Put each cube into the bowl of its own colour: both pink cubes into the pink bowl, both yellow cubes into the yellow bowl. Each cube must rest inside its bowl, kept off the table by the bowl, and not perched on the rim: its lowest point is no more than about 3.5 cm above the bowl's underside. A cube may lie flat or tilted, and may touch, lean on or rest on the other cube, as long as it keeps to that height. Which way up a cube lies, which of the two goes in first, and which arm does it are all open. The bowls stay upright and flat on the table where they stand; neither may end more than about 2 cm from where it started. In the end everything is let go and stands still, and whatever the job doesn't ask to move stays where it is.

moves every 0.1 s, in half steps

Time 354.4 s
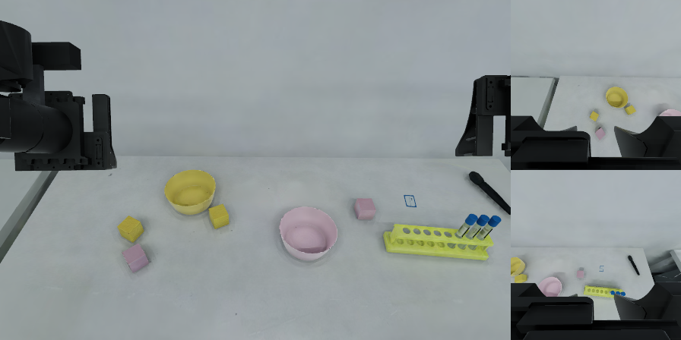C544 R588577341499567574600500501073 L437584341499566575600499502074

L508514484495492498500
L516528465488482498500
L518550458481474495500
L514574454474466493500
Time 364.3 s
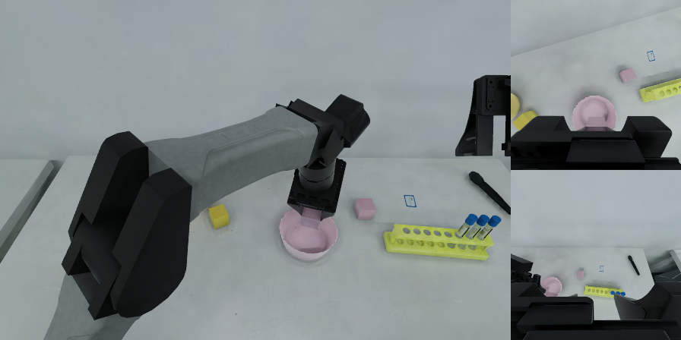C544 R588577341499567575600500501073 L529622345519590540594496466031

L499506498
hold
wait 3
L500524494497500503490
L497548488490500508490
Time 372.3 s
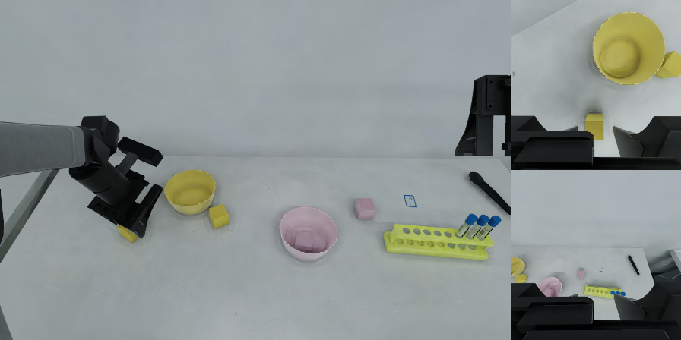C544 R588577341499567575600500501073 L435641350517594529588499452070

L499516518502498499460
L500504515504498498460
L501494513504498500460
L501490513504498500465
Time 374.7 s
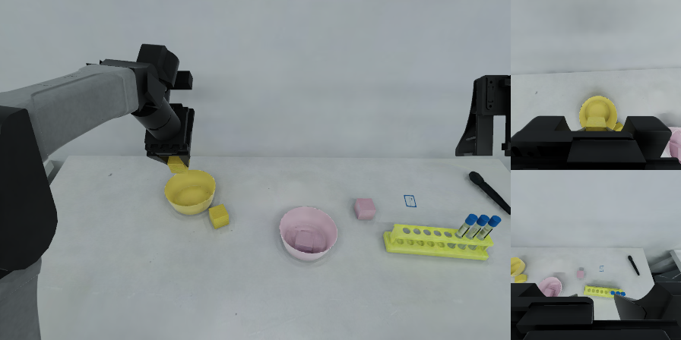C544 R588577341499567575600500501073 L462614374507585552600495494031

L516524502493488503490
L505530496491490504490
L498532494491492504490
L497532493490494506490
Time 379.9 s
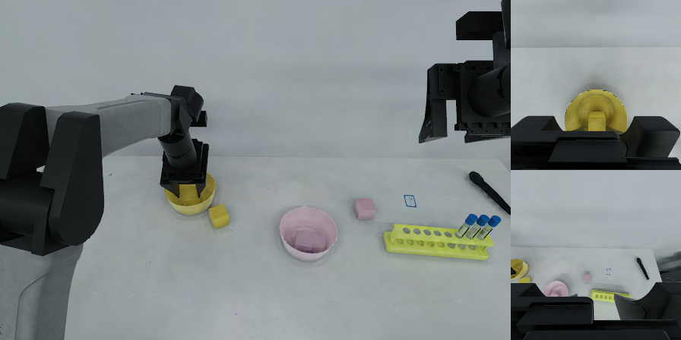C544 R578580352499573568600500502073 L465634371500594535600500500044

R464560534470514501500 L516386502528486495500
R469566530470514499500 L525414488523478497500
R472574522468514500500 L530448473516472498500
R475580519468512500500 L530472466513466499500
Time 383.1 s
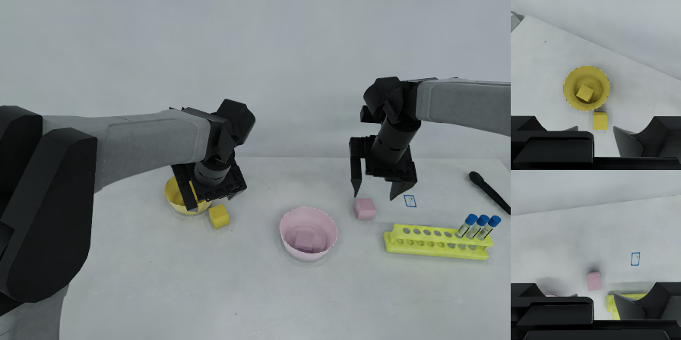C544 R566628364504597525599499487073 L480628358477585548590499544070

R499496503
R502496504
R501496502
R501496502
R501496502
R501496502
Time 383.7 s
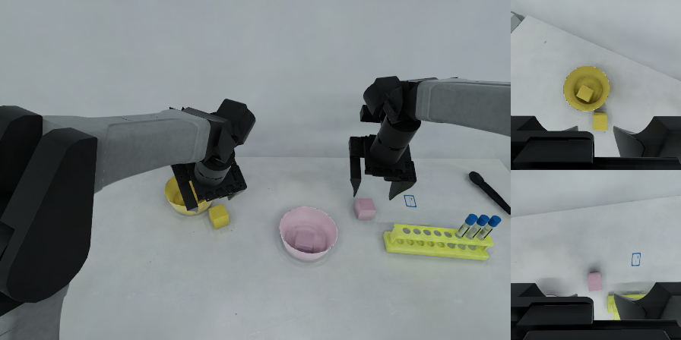C544 R566628364504597525599499487073 L480628358477584548589499545070

hold
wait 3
R500522506497496499500 L505522507498502501500
R499544513497490499500 L507546512496502500500
R498564516496486500500 L511568517494502500500
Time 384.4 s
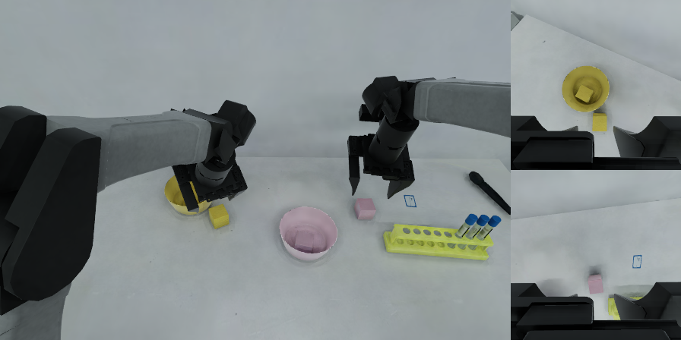C544 R565630366503597526599500488073 L480631359477585548589499545070

R499580513495482498500 L512584519492504501500
R499572509495482498500 L511576517494504500500
R500560511497482499500 L512558519
R501536508500486500460 L511530517501504497460
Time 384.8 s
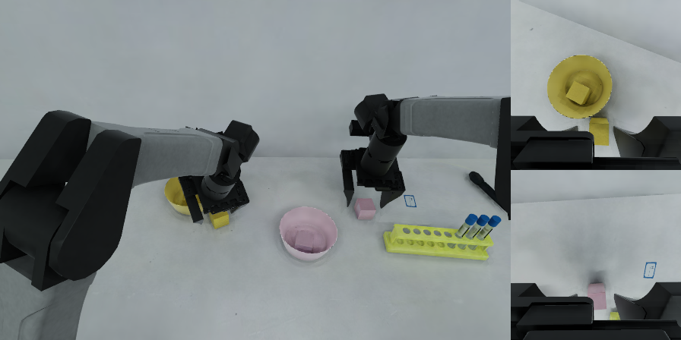C544 R565640367502597523600499494067 L480641360475586545590503544063

R500522506500490500460 L510516513501504497460
R501514502500492500460 L506510509499504498460
R502512499499494498461 L505510507499502498465
R504512498497494499469 L506512504497502499469
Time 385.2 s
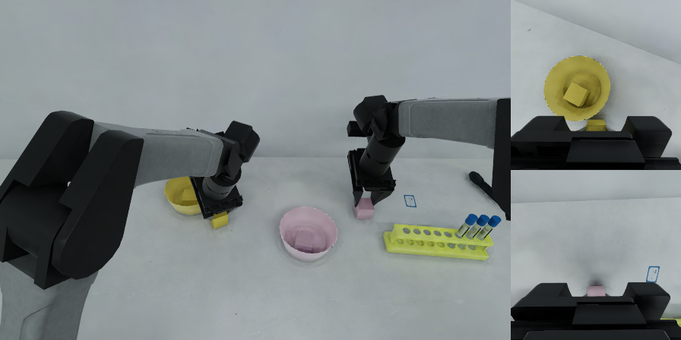C544 R565640368501597524600500496031 L481642360475586545590502544031

R505512496497496499469 L506512504497502497469
R505512496497496499469 L506510504498502496469
R502512495 L506510504
R500482504504498500490 L500480496
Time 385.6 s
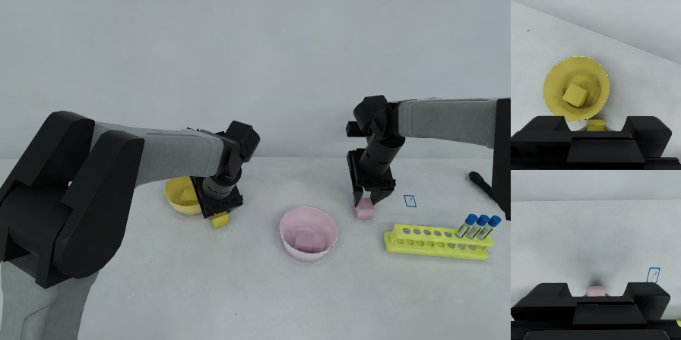C544 R565641368501597524600500498031 L481642361476586546590503543031

R499452513512500502490 L497448488501502497490
R494406513515506505490 L492406475503502497490
R490360513518512508490 L484364461505500496490
R465332503519520510490 L474330485512510497490
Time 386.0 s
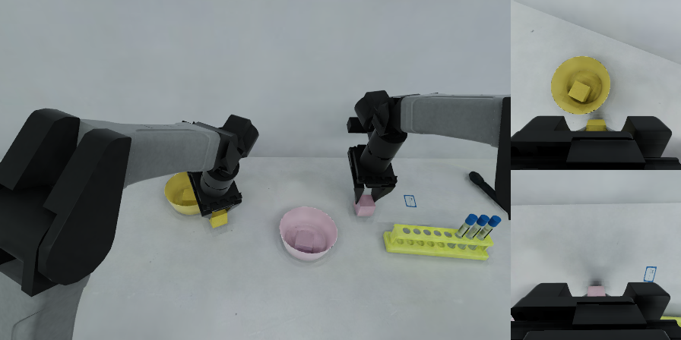C544 R564635369500597526600501497031 L481635358478587545591502542031

R468352502517520510490 L477358496514510497490
R448366484513524512490 L477368518513518501490
R438410465505526511490 L464410534510524504490
R427438452499528509490 L455430548509530507490
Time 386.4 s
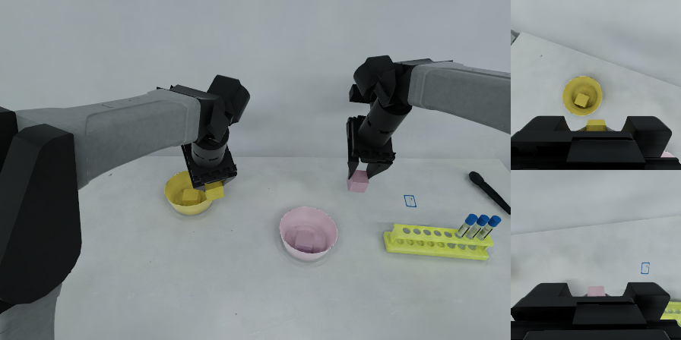C544 R556620370497594533599507490031 L479619363484584552594497534031

R420450452502530510490 L451448561511534506490
R420454457506532509490 L456460572515538505490
R422456462510532509490 L464472581519540503490
R429462464510534509490 L467484584519542503490
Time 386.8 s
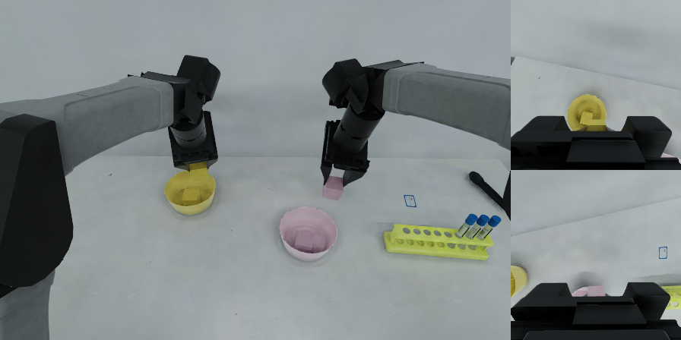C544 R541619363497595532598510481031 L471616373492581558598497519031

R455466475509528507490 L481486560514532503490
R460470482511526506490 L484486556514528503490
R464470486511524506490 L486482551513524501490
R462470487513522506490 L485480554515520500490
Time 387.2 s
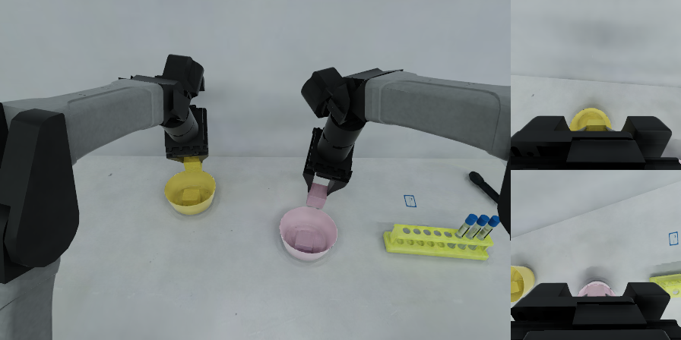C544 R533620360499594533596511473031 L468618381499579561600497506031

R472466490513518506490 L491480541513516499490
R481476490508514503490 L488490524507510501490
R495482493504512500490 L491494515503506503490
R502486495504510498490 L495498509
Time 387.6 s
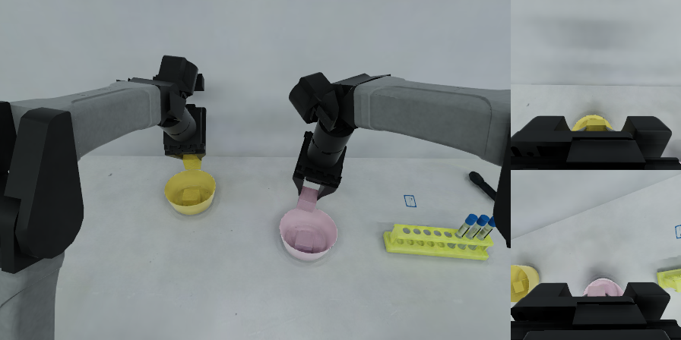C544 R529621358499594534595512470031 L466620385502578562600497500031

R504490494502510499490 L496500506501502502490
R506496493499510498490 L493498505
R503502490498508496490 L493500503501500502490
R504506488497508497490 L491500504
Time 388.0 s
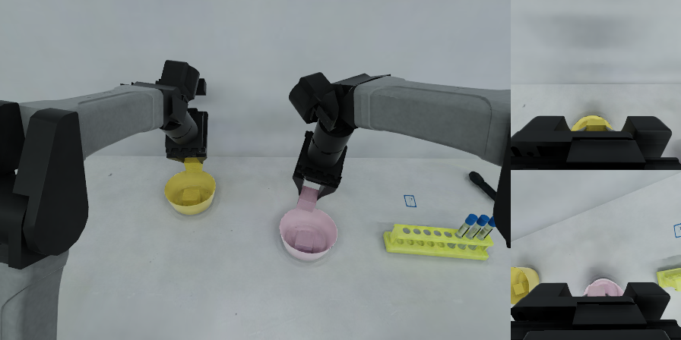C544 R529621358499594535594512469031 L467623385503579561600497499031

R504510488496506495490 L491498504501498502490
R504510488496506495490 L490496502
R504506490496506495490 L490492502
R504500490498506496490 L490486502
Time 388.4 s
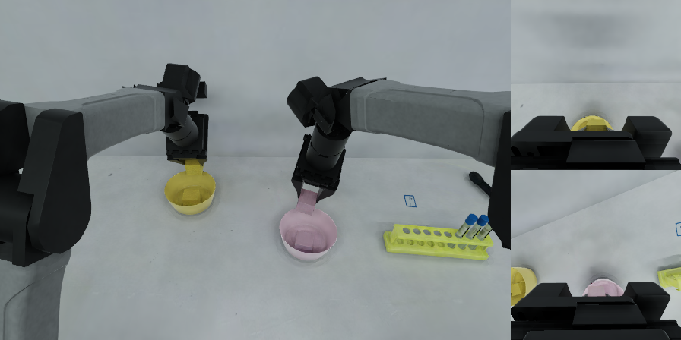C544 R529623358500594533594511469031 L467624385503580560600497498031

R505496491498506496490 L490484502
R505494491499506498490 L490484502
R505494491499506498490 L490484502
R505494491 L490484502
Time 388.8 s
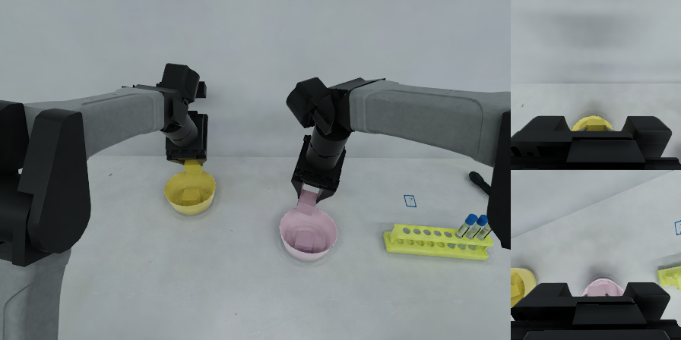C544 R529623358501594533594510467031 L466624385503580560600497499031

R505494491 L494484500
R504494494 L498486501
R502494495 L498486501
R503494497 L500486500
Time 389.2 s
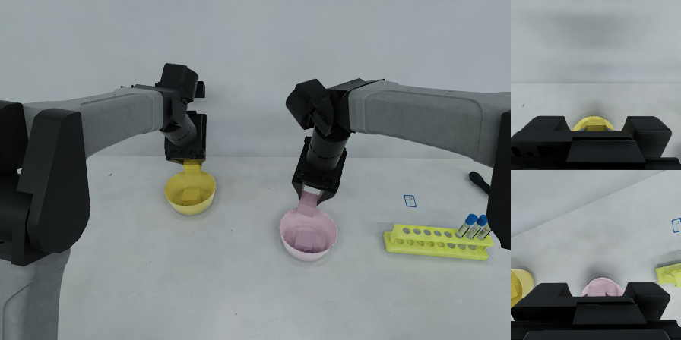C544 R530623357503595532594509466031 L466624385503580560600497499031

R501492497 L500486500
R500490500 L500486500
R497486503 L500486500
R497488503 L500486500
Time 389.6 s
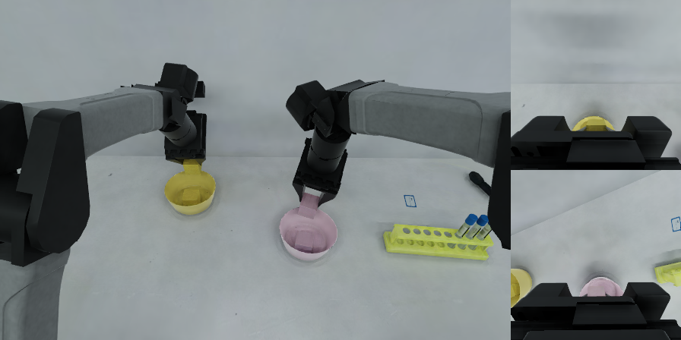C544 R530623356503595532594509466031 L466624385503579561600497499031

R497490503 L500488500
R497494503 L500494500
hold
hold
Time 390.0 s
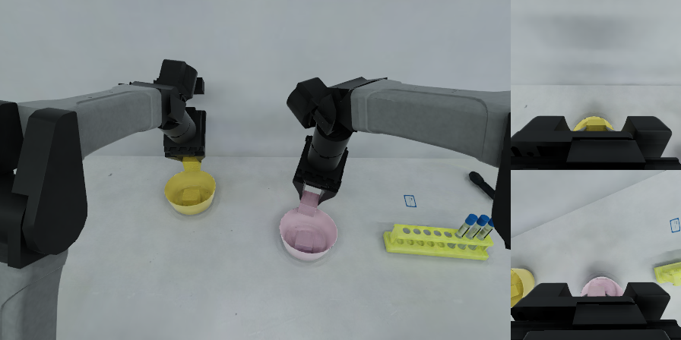C544 R530622356502595533594509466031 L466622385502579562600497499031

L499504498
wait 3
R502526495492500497490 L498528494492500501490
R506550487485500495490 L496554491486500503490
R507574480480498493490 L497578486480500504490
R509596475474498489490 L497602482476500505490
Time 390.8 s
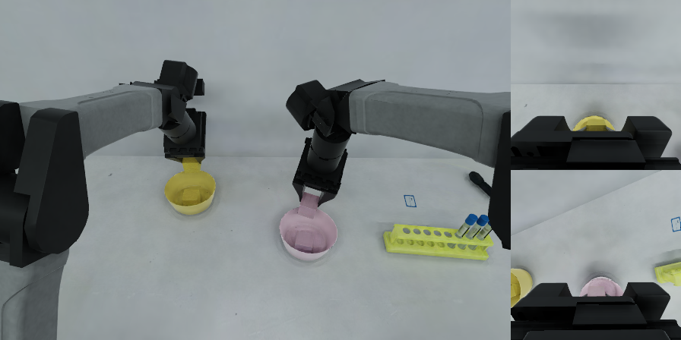C544 R530625356503595531594508466031 L466624385502580560600498499031

R510600470472498490490 L495610478474500504490
R510592472473500492490 L494606474474500504490
R507570475479500496490 L497586477478500505490
R504556479483500496490 L496574480482500503490
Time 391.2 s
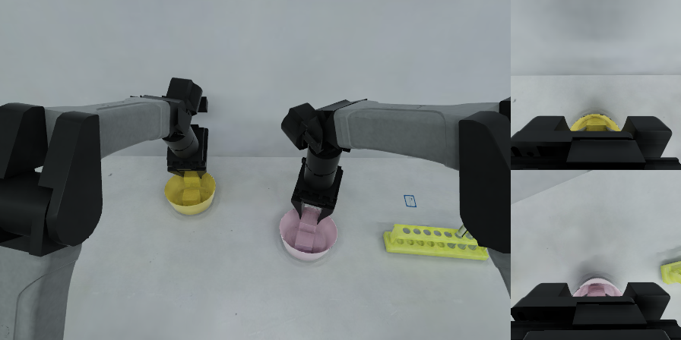C544 R531635353507597522594501466031 L465634383500585553600500499031

R504544483486500497490 L498560484486500502490
R505540485488500496490 L497550488490500502490
R506536487488500498515 L500544489490500502514
R506534487488500498515 L500544489490500502514
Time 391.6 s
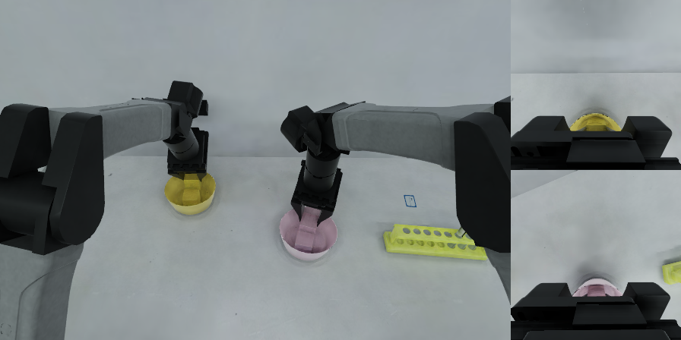C544 R531636353507598521594501466038 L465635383500585552600500499037

R504532488488500498514 L498544490490500502514
R506532487490500497500 L498544490490500502500
R506528489490500497500 L498540490492500501500
R504516494 L500526494
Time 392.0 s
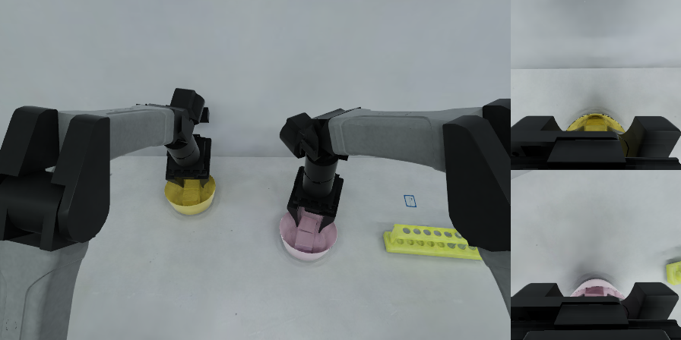C544 R531640351508598517594498466045 L465640382499587549600501499045

R501504497 L498508496
hold
R494468511509500505500 L502476504506500498500
R490440519515500509500 L503450507511500495500
